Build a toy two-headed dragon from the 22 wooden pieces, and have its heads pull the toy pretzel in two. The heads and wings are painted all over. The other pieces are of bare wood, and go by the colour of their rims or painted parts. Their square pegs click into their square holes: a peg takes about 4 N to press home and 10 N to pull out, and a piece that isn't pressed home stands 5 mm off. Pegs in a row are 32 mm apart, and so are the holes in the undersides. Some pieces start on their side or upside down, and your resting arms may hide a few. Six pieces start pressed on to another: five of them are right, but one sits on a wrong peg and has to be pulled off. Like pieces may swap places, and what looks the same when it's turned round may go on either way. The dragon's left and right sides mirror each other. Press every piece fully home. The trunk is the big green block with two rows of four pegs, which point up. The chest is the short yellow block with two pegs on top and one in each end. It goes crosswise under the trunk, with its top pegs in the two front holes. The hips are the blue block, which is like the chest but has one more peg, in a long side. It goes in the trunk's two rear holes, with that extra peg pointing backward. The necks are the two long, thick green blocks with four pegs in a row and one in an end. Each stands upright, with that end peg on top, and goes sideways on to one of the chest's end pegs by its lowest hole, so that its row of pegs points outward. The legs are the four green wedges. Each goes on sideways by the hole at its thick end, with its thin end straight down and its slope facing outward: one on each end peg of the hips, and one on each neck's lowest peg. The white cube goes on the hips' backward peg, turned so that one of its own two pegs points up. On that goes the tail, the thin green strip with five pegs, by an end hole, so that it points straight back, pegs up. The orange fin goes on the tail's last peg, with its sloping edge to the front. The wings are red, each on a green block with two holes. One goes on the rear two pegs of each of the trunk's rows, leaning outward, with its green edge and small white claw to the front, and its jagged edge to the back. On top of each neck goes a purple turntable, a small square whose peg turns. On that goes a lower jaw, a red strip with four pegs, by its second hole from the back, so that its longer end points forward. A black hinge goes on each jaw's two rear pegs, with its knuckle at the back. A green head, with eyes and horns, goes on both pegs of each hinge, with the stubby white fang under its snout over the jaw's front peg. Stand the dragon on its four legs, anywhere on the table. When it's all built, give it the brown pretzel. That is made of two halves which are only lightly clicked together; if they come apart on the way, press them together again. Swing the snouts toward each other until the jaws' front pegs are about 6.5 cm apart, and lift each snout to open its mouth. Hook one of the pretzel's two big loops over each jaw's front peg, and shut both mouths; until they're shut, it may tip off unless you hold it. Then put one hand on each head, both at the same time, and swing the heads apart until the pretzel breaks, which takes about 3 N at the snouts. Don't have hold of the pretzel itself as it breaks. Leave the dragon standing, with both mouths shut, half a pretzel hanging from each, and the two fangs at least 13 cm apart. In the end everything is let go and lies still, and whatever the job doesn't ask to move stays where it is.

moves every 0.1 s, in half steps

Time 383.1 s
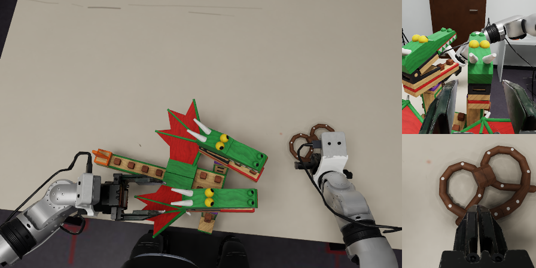C572 R567719306500578563600494506000e569664238 L485668274600493499499499400045e411661242

R516484476491438471514
R520484476491436469507
R520486476490434467506
R520486478492434467500
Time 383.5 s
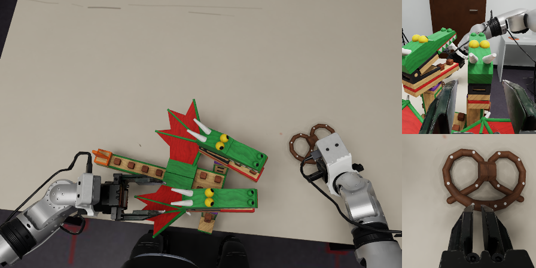C572 R569716303490581558588479544007e570660237 L485668274600493499499499400045e411661242

R522492478492436465505
R520494480492438463500
R518496484492438461507
R516498484492440459505
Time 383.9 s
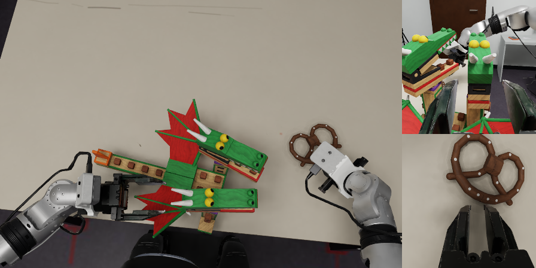C572 R571714300487585551564468570013e570658236 L485668274600493499499499400045e411661242

R515504488489440457508
R513508489487442457506
R511512493485444455509
R508516495483444454506
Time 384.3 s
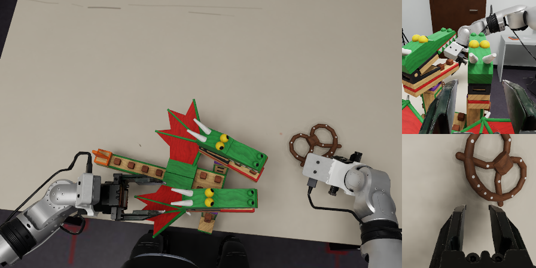C572 R573714299493590543526461588024e570657238 L485668274600493499499499400045e411661242

R504520500483446452506
R504522504481448450500
R505520508479450450500
R505516513476452448500
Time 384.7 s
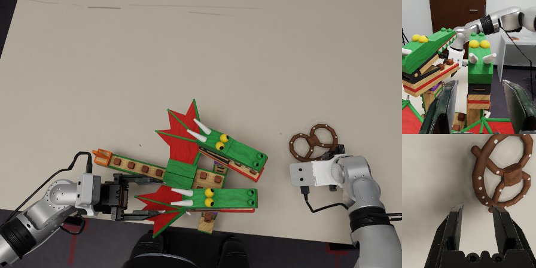C572 R572716301509594532482470593029e567659244 L485668274600493499499499400045e411661242

R510512515472454449500
R510508519470454447500e473520549
R516508520471458451500e467520552
R519506524473462455500
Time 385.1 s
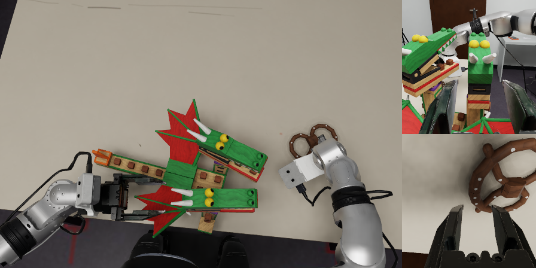C572 R572718305526594524453491588029e563662252 L485668274600493499499499400045e411661242

R520508516483476470500
R521516504488490483500
R516510498495498492500
R506506501
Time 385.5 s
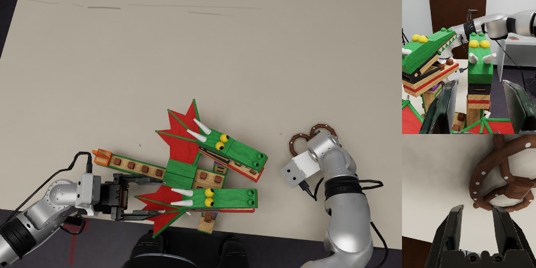C572 R574719307535592520445503583029e559663256 L485668274600493499499499400045e411661242

R504502500
hold
hold
hold
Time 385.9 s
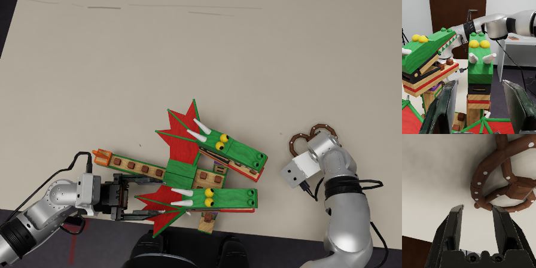C572 R575720307535592519444504583029e559663256 L485668274600493499499499400045e411661242

hold
hold
hold
hold
R505512506504502502500
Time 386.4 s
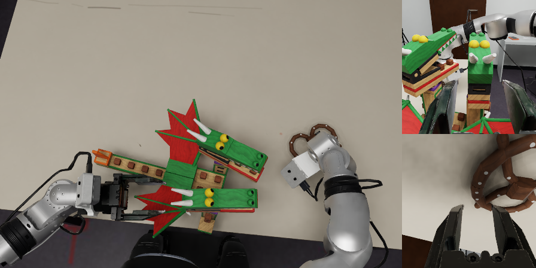C572 R575720307536591520444504583029e559663257 L485668274600493499499499400045e411661242

R509522507506502501500
R511524505
R512522501
R512520501
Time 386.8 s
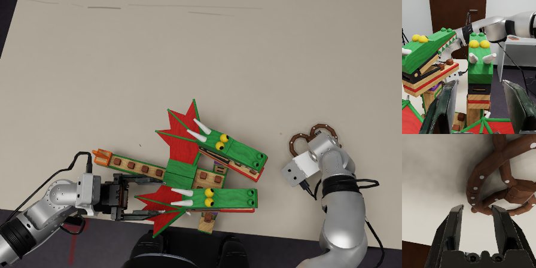C572 R576723309535591522444501583029e558665258 L485668274600493499499499400045e411661242

R512522499
R512516497
R510516497
R510518497
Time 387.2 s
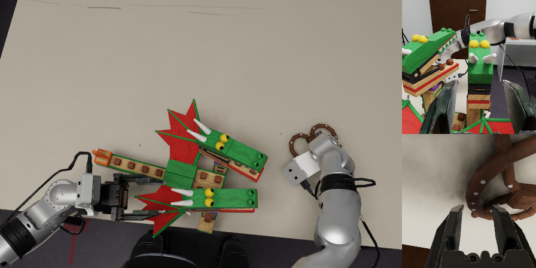C572 R577725309535591522445501583029e556667259 L485668274600493499499499400045e411661242

R508518497
R510512495
R510510495
R508508495
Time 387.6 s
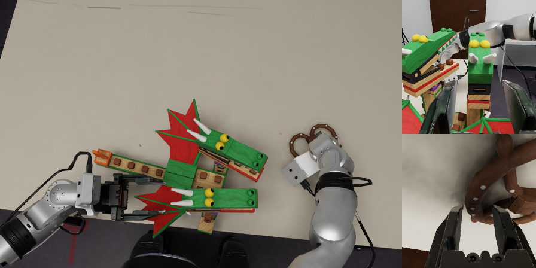C572 R578727310535591522445501583029e554668260 L485668274600493499499499400045e411661242

R505506493
R503504494498502500471
R503504494498502500471
R504504496498502500484
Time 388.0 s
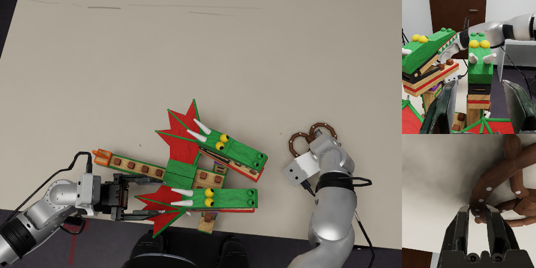C572 R578727309535591522445501583015e554668260 L485668274600493499499499400045e411661242

R502504496498500500486
R500504496498500500486
R500502496498500500486
hold
R502502496
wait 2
R500496498
